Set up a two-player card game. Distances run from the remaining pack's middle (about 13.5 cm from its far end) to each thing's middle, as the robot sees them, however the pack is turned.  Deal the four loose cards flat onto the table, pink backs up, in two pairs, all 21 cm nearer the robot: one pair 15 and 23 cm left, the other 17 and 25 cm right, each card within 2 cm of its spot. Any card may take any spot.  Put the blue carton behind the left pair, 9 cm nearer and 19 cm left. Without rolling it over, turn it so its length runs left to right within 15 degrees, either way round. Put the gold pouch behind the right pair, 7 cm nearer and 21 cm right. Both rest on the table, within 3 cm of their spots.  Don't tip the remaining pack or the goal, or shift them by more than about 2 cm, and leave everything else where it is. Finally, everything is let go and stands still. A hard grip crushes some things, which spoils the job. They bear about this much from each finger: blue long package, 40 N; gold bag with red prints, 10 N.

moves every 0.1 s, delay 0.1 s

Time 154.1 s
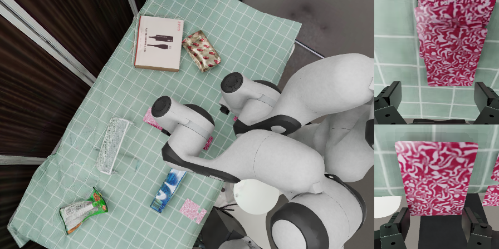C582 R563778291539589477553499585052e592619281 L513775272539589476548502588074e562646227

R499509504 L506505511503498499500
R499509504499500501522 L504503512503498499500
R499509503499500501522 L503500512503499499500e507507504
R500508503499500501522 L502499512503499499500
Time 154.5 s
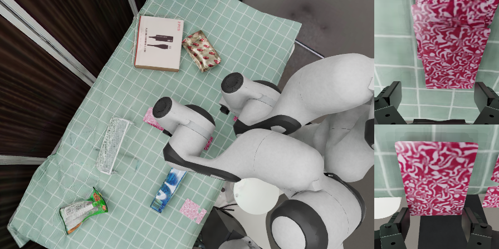C582 R563778291539589477553499585056e592619281 L514777272540589476548502588074e562647228

R500508503499500500514 L502499512503499499500
R499507503 L502498512503499499500
R499507503 L501498510
R498505502 L500498506
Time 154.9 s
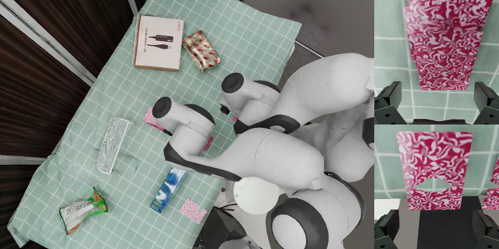C582 R563779291539589477553499585074e591620281 L515778274541589478547500588074e563648229

R497503501 L500498503
R496500501
R495499501
R496498500 L502500498
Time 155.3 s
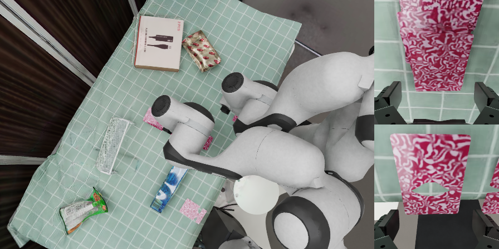C582 R563780292539589477553499585074e589620282 L514777276541589479547499588074e564649229

R498498500 L501500498
L500500498
R501499499 L500500498
R502499498 L500500498
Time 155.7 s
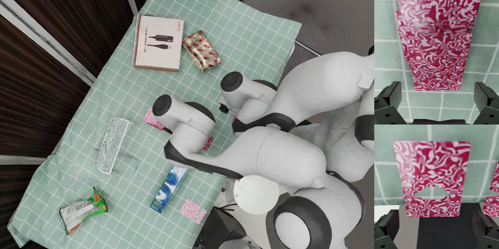C582 R562780292538589477553500585074e589620282 L515777276541589479547500588074e564649229

R501499499 L501500498
L501500498
L501500498
hold
hold
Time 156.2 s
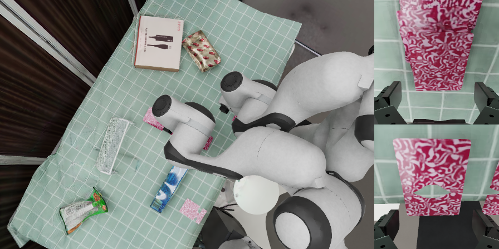C582 R563780292539589476553500585074e589620282 L514777275541589479547500588074e564649229

hold
hold
hold
R498489503 L502500500500498500460
R497478506 L504501500500496500460
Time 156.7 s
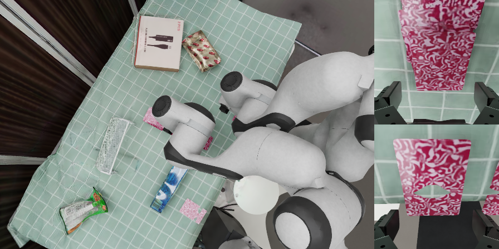C582 R563780292539589476553500585074e589620282 L514777275541589479547500588073e564649229

R490471517502502503500 L503502500500497500461
R484466528504504505500 L502502500500497501477
R486469529505503505500 L501502501500498501493
R485471533506504505511 L501503501
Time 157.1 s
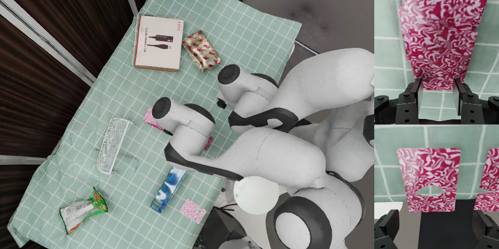C582 R559775296537589475555501584074e593619282 L515778275542589480545499589032e564649229

R484475536507505505511 L500504501
R487480531507505504510 L500505501
R486483534508506504500 L500505501
R484484537508506504500 L499505502
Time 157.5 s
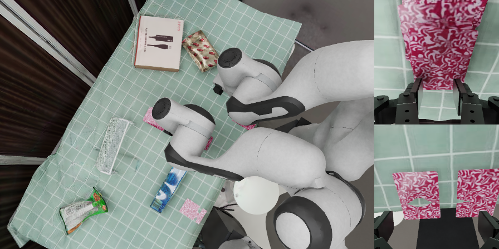C582 R553769305531592476559501581085e598618282 L515778275542588480545499590032e564649229

R486486533508506504500 L499505502
R483488536509507504500 L502506501
R482490539509507505500 L504506499
R484493535509506504500 L505506499
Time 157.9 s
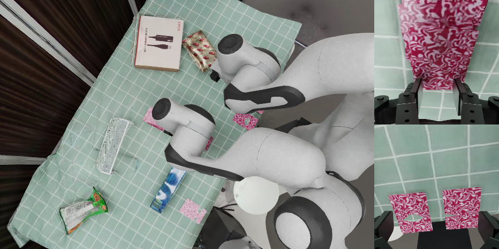C582 R548765315525594478564501577085e599618283 L516778275542588480544499590032e565649229

R482496538509507504500 L507505498
R480500541510508504500 L509505497
R482503537509507503500 L509504497
R480505539509507503500 L511504495
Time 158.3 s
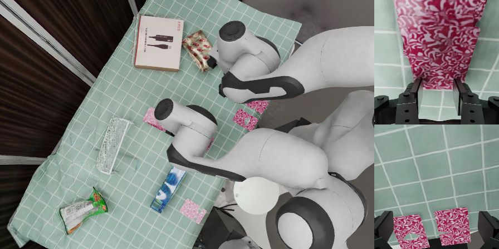C582 R542762325517597483569501572085e598619284 L517778274542588480545499589032e566649228

R478505541509508504500 L513504494
R480505537508507504500 L513504494
R478505539508508504500 L514504493
R476504540507509504500 L514504493
